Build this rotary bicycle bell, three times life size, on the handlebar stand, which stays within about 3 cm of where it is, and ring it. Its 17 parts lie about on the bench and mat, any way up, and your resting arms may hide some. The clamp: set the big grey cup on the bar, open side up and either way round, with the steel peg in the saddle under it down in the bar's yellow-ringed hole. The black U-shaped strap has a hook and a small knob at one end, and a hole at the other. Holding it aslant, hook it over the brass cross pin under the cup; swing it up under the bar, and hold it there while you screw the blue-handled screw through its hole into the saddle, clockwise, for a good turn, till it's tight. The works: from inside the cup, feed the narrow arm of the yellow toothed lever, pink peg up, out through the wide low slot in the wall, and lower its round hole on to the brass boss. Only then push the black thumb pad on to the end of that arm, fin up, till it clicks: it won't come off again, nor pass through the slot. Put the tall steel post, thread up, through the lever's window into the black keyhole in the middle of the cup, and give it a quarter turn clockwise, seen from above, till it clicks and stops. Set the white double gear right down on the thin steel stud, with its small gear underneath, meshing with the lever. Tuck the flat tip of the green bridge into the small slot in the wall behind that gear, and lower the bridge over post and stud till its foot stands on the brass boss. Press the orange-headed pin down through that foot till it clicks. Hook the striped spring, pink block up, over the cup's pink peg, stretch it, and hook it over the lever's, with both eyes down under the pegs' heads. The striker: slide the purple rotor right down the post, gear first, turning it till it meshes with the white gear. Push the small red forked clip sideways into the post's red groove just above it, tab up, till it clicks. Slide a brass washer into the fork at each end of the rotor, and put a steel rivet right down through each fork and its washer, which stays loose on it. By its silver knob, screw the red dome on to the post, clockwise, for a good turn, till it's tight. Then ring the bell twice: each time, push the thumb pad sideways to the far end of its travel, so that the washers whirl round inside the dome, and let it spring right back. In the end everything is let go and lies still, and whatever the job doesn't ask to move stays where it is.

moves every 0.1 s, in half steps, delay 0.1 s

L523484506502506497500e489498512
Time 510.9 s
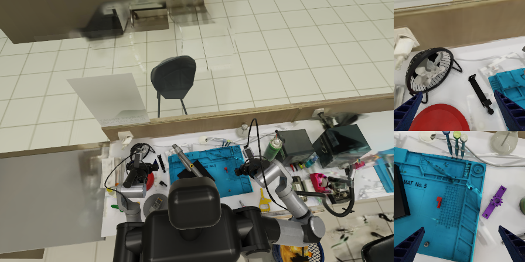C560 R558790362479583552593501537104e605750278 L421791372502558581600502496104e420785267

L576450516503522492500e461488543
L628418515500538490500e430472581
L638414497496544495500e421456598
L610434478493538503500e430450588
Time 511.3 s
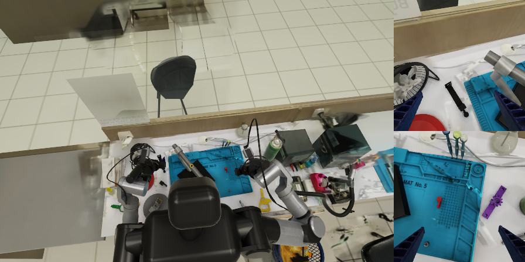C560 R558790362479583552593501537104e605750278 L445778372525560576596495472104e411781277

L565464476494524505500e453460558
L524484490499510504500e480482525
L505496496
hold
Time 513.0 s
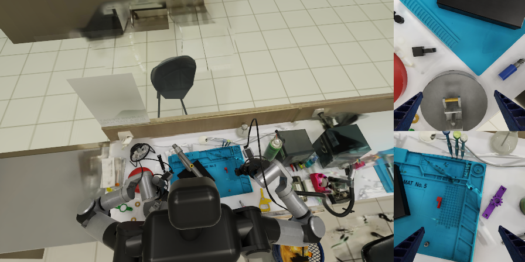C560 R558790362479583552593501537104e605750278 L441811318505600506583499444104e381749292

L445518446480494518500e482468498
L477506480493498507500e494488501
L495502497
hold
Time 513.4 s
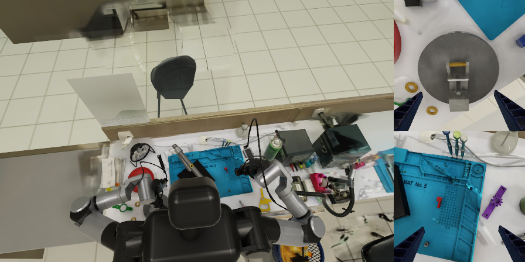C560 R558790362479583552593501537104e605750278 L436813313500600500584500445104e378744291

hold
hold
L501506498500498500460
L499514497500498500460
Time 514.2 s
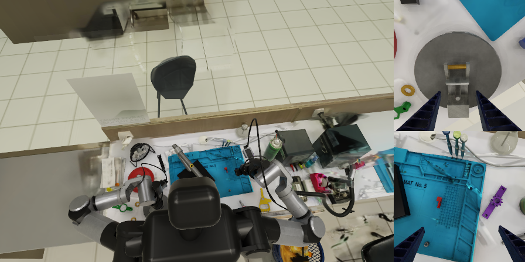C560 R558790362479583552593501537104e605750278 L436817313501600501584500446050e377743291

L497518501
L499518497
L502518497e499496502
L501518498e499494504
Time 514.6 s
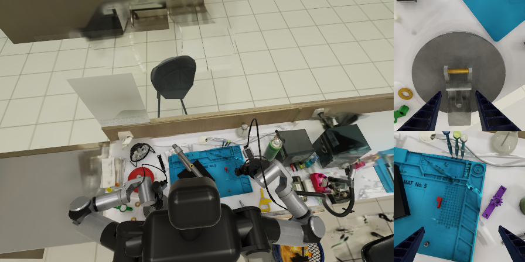C560 R558790362479583552593501537104e605750278 L436821312501600500584499446050e377743290

L496514502
L497512501
L500512500
L501514498
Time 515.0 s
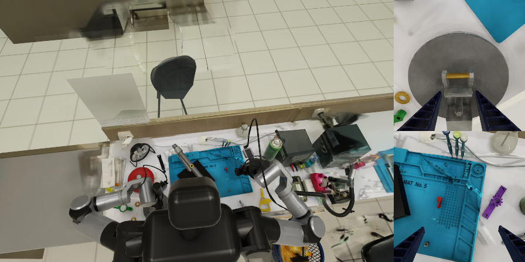C560 R558790362479583552593501537104e605750278 L435823313501600501584500446050e377743291

L501512498
L501506498
hold
hold
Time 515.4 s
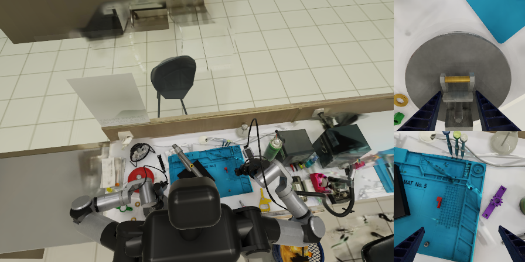C560 R558790362479583552593501537104e605750278 L436824312501600500584500446050e378744290

hold
L500500500500498500460
L500500500502498501460
L500500500500500500464
L500500500500500500470
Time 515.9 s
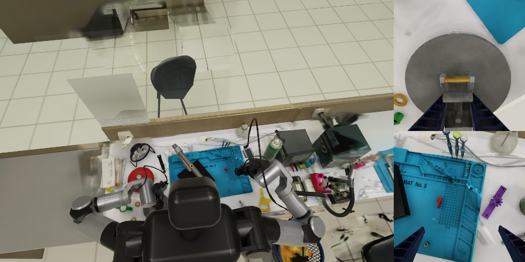C560 R558790362479583552593501537104e605750278 L436824312501600501584500446032e378743291

L500500500500500500469
L500500500500500500469
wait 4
L502464501499500497490
L504426505
L522412532501500484490
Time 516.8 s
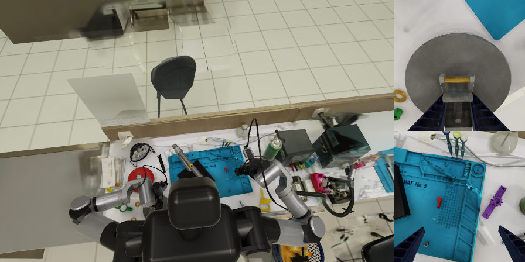C560 R558790362479583552593501537104e605750278 L436818312502600499585498447032e377740291

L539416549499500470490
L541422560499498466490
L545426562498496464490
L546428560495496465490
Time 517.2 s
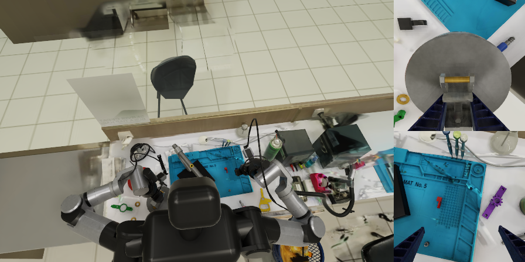C560 R558790362479583552593501537104e605750278 L445802320525597495581476447032e375733292

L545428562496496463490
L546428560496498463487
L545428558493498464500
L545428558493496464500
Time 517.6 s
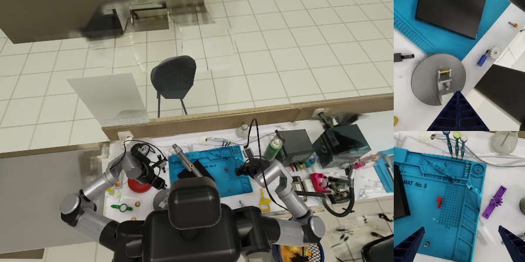C560 R558790362479583552593501537104e605750278 L455787331550586490572453449000e376732294

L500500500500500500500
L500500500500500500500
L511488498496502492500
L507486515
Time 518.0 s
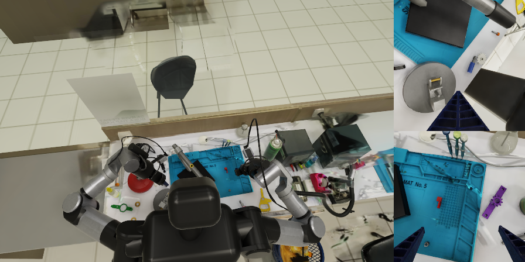C560 R558790362479583552593501537104e605750278 L457784334556582490569447450000e377733295

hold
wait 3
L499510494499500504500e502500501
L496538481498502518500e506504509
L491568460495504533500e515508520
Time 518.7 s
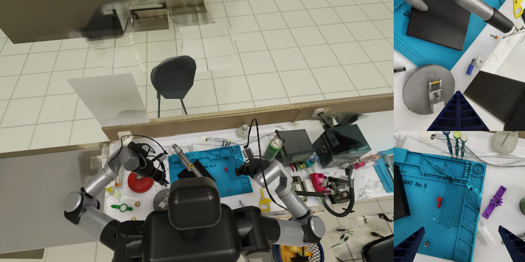C560 R558790362479583552593501537104e605750278 L456789332548587489574453452000e379734298

L486586447498506542500e521512526
L478590446503508548500e526512530
L478580451509508547500e530510535
L477566463515506542500e531506533
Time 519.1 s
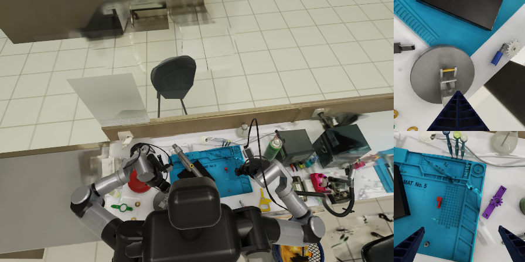C560 R558790362479583552593501537104e605750278 L452805324520598490583478449000e383736303

L480548472518506534500e527504528
L487532479516506523500e523504523
L496516488511506512500e514502515
L497506493504504505500e505500506
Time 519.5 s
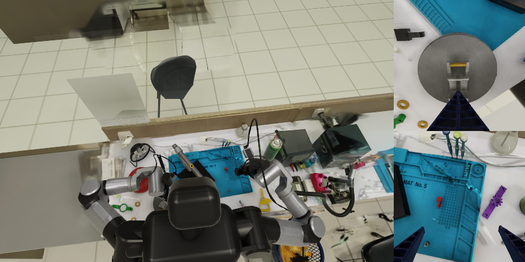C560 R558790362479583552593501537104e605750278 L449812320502600501584499446000e387737307

hold
hold
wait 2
L498508499500500500540
L499516497500500500540
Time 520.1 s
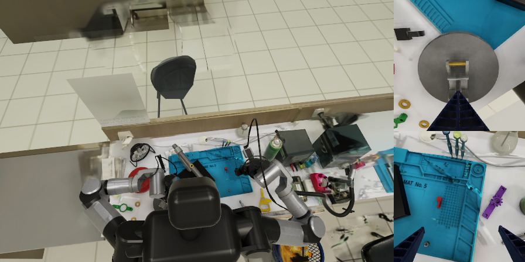C560 R558790362479583552593501537104e605750278 L450812320502600501584499445010e387737307

L494524498499498502539
L499522497498498499520
L499522497500498500507
L499520494e500500500
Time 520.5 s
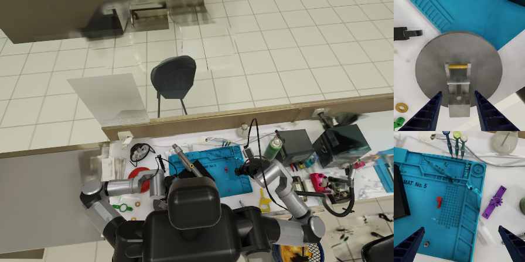C560 R558790362479583552593501537104e605750278 L449817320501600502584500446049e387738307

L501520496e500500500
L496520502
L499520502
L501518498
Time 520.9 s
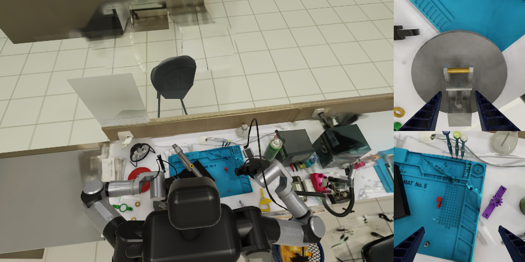C560 R558790362479583552593501537104e605750278 L448821319501600501584500446049e387739307

L503514499
L501514498
L501514498
L501514498
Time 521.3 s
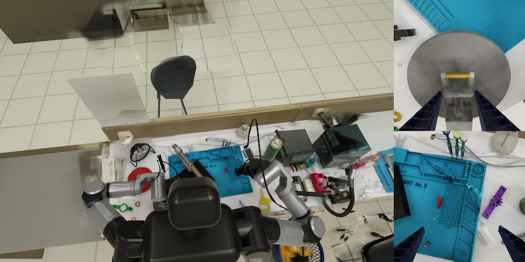C560 R558790362479583552593501537104e605750278 L448823319501600501584500446049e388741306

L503512499
L502506501
hold
hold
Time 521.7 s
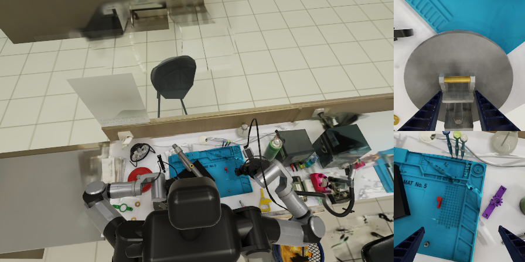C560 R558790362479583552593501537104e605750278 L448825319501600501584500446049e388742306

hold
L501500498498500499460
L501500498498500499460
L500500500500500500464
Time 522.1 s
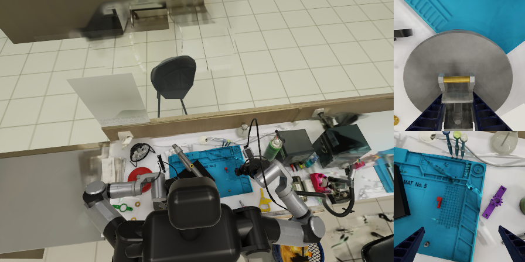C560 R558790362479583552593501537104e605750278 L449825319501600501584499446032e388742306

L499500502500500500469
L500500500500500500469
L500500500500500500469
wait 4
L502464504499498497490
L504426505
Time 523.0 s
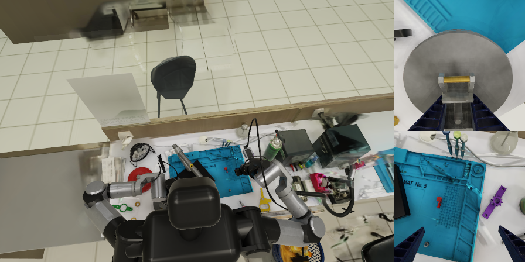C560 R558790362479583552593501537104e605750278 L449823318502600499584498446032e387739306

L519410530501500484490
L529416542499502470490
L532422553498498464490
L533426554496498463490
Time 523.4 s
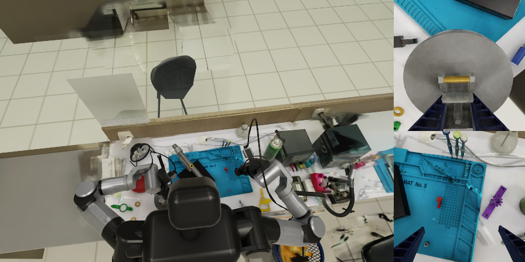C560 R558790362479583552593501537104e605750278 L455804325523597495581479446032e382731304

L536426554494498462490
L534428553493496464490
L534428553493496464490
L533428551494496462490
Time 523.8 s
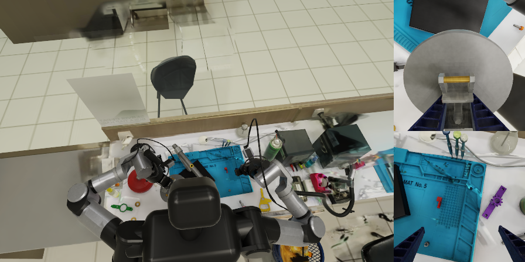C560 R558790362479583552593501537104e605750278 L462789334548587490573455448032e381729303

L533428551494496462490
L535428551494498462490
L535428551493498464490
L534428550493498464490
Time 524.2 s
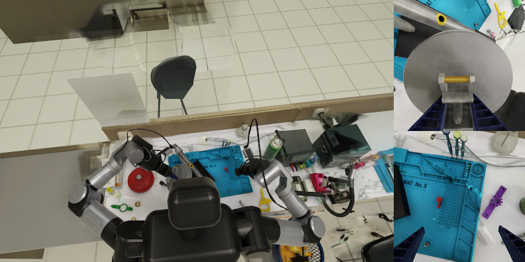C560 R558790362479583552593501537104e605750278 L468777343567573487560437451032e383731304

L534424550494498462490
L534422550493498461490
L535424548493498461490
L537424549494498462490
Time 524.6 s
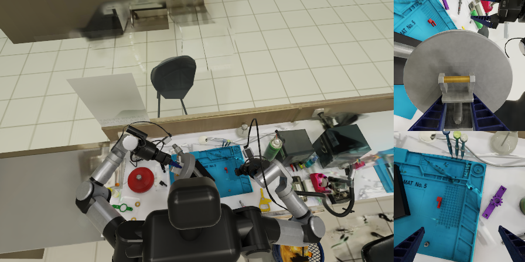C560 R558790362479583552593501537104e605750278 L476761353586549484538419456032e389735310

L535422548494498462490
L535420548493498461490
L532420549492498463490
L534420550493500461490
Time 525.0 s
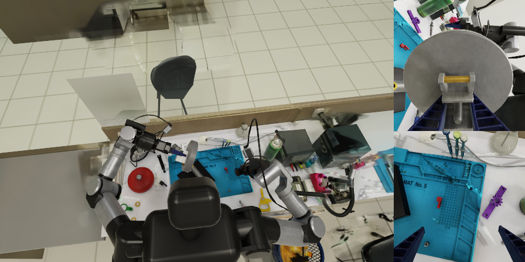C560 R558790362479583552593501537104e605750278 L482748361595527482518410461032e396738315

L520448531497500476490
L508480510500498493490
L500492500
L500494500
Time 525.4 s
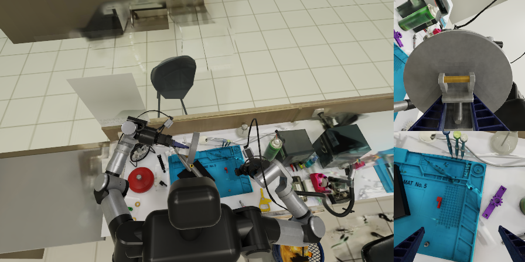C560 R558790362479583552593501537104e605750278 L485742365597517483509408462032e402738318

L500494500
L500494500
L500494500
L500494500
L500494500
L500496500
hold
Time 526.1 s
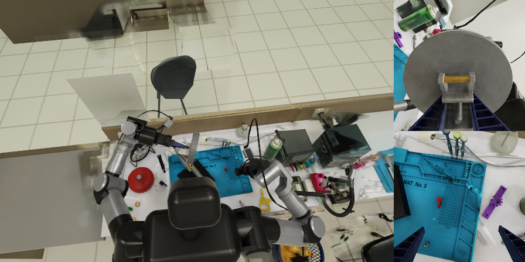C560 R558790362479583552593501537104e605750278 L485742365597517483509408461032e401738318

hold
R496502499498500503500e497504501
R479510498494498513500e492514504
R458518498487496525500e484526509
R433520498484494538500e475538515
R412514501482490551500e468546519
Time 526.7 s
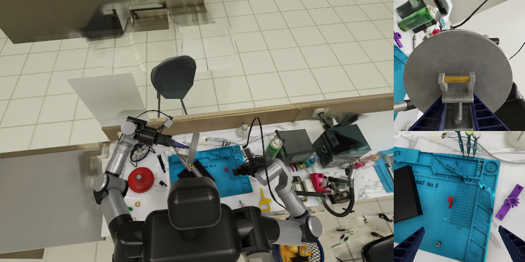C560 R546793361458580542588525540104e601756280 L485742365597517483509408461032e401738318

R393502504481488560500e459552525
R382484509481488567500e450554531
R374462511485486575500e443554534
R376442515487486579500e437552535
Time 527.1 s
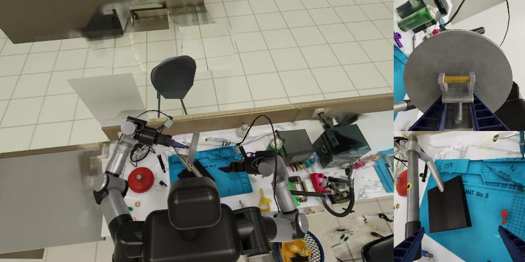C560 R524789361424558528564564542104e592765285 L485742365597517483509408461032e401738318

R386426521487488579500e434546540
R400414526490490575500e434538540
R419414527491492569500e436532536
R439422526493496560500e442524531
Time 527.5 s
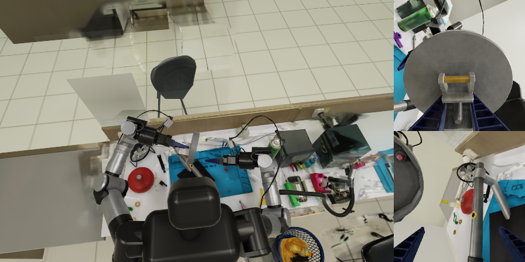C560 R503772365402510518517590541104e580773292 L485742365597517483509408461032e401738318

R456434526492498550500e451518525
R471452521494498537500e462512520
R483472515497500522500e477506513
R494490505499500509500e491502506
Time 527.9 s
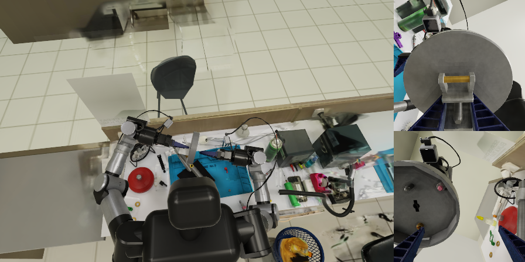C560 R497761369403483518491592537104e572776296 L485742365597517483509408461032e401738318

hold
hold
hold
hold
R499500502500500500460
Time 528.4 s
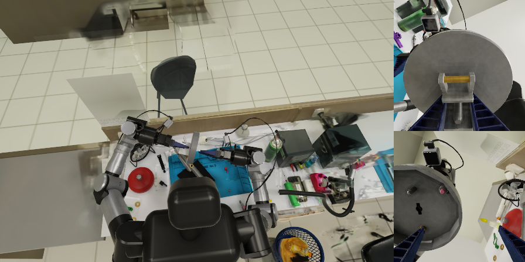C560 R497761369403482517490592537104e571777297 L485742365597517483509408461032e401738318

R499500502500500500460
R500500500500500500460
R500500500500500500460
R500500500500500500465
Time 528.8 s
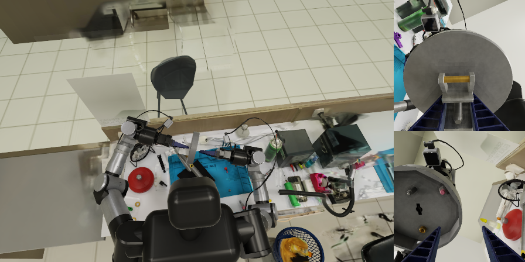C560 R497761370403482517490592537043e571777297 L485742365597517483509408461032e401738318

R500500500500500500481
R500500500500500500495
hold
hold
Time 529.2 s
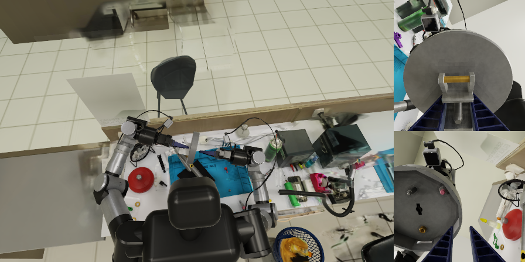C560 R497761370403482517490592537025e570777298 L485741365597517483509408461032e401738318

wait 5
R477496506e492500509
R437488515501500498500e474502521
R423482513e468502526
R458484505e481500516
R490496500
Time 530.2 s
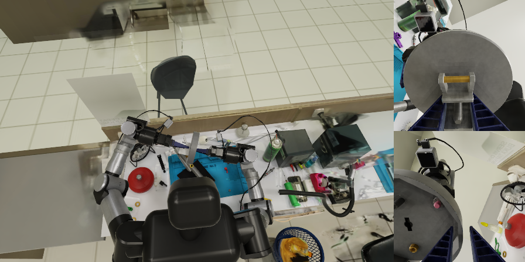C560 R486758372403483517490592538025e567777300 L485741365597517483509408461032e401738318

hold
hold
hold
R500500500500500500476
R502500501500500500476
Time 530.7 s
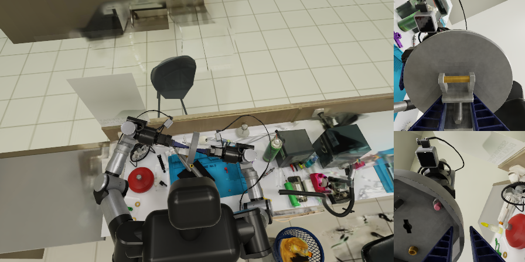C560 R486759372403483517490592538012e567777300 L485741365597517483509408461032e401738318

R502500501500500500489
R502500501500500500495
R502500501500500500495
R500500500500500500495
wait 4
L500500500500500500514
L500500500500500500514
